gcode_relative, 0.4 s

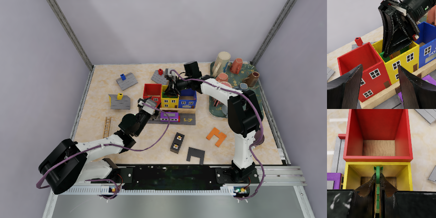R 410 36 133, 5 92 -39, 100 -6 0, 5. L 313 85 201, 86 -51 8, -48 -85 -23, 52. Camera -110 21 863, 50 3 -87, 0 -100 -3

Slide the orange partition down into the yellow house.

T1 G91 G1 X-0.2 Y0.0 Z0.0 A0.0 B0.1 C0.1 S16.2
T2 G91 G1 X0.0 Y0.0 Z0.0 A0.0 B0.0 C0.0 S52.5
